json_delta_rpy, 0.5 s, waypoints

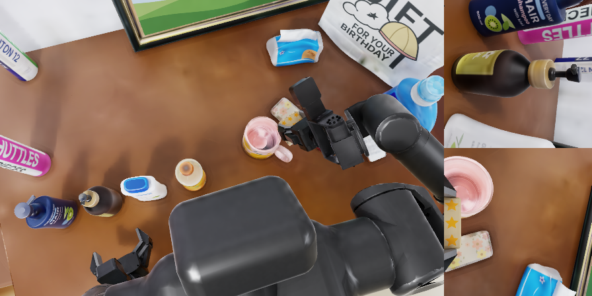R 280 -215 174, 48 16 -87, 32 -95 0, 54. L 130 269 100, 84 22 -50, 25 -97 0, 107. Camera 85 14 1060, 20 -5 -98, -26 -97 0

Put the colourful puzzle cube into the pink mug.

{"right": {"position": {"x": -33.7, "y": 39.9, "z": 7.0}, "rotation": {"roll": 1.2, "pitch": -4.3, "yaw": 11.0}, "grip": 0.13}}
